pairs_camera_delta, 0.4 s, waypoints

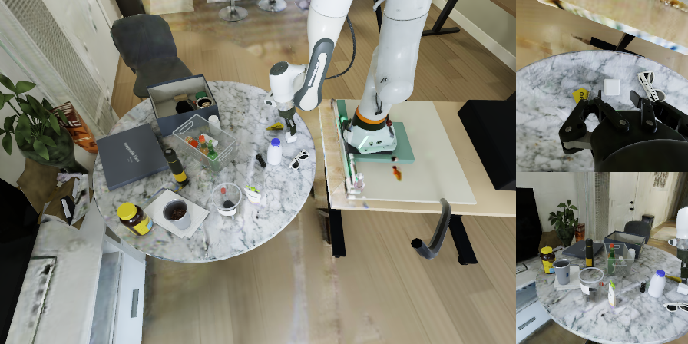R 153 -204 1188, 23 48 84, 25 81 -53, 68. Camera 967, 0 -54 -84

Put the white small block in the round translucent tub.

position x=+3 y=+27 z=+51 rotation rx=+0.1 ry=-0.6 rz=-0.9 grip=+1
